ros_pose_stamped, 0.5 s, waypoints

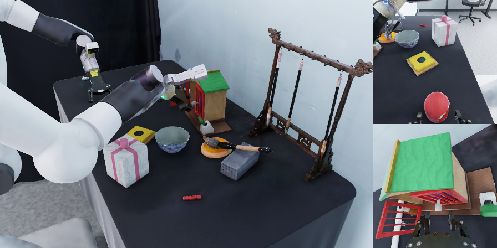R 620 54 93, 72 32 -61, -9 -83 -54, 38. L 354 255 61, 4 -79 -61, -100 -6 0, 68. Camera 178 -813 621, 38 75 -54, 90 -45 0
right_pose: {position: {x: 0.6200, y: 0.0545, z: 0.0934}, orientation: {x: -0.886, y: 0.152, z: -0.365, w: 0.244}}
right_gripper: {position: 0.0376}
left_pose: {position: {x: 0.3543, y: 0.2551, z: 0.0613}, orientation: {x: 0.653, y: -0.616, z: 0.318, w: 0.303}}
left_gripper: {position: 0.0680}

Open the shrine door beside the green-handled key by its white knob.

right_pose: {position: {x: 0.6406, y: 0.0633, z: 0.0779}, orientation: {x: -0.886, y: 0.152, z: -0.366, w: 0.242}}
right_gripper: {position: 0.0365}
left_pose: {position: {x: 0.3545, y: 0.2872, z: 0.0873}, orientation: {x: 0.654, y: -0.616, z: 0.321, w: 0.300}}
left_gripper: {position: 0.0694}
